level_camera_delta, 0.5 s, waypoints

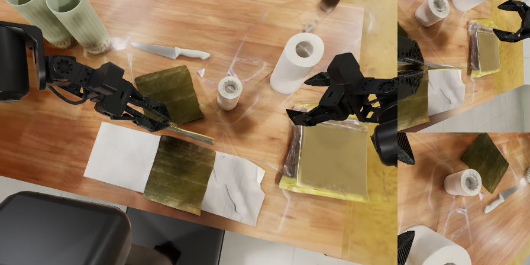R 231 673 265, -52 77 37, 59 0 81, 95. L -106 599 174, 71 67 -21, -28 0 -96, 9. Camera 853, -4 97 24, 100 4 0

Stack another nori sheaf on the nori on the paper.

R500500500500500500499 L473612356499499500491
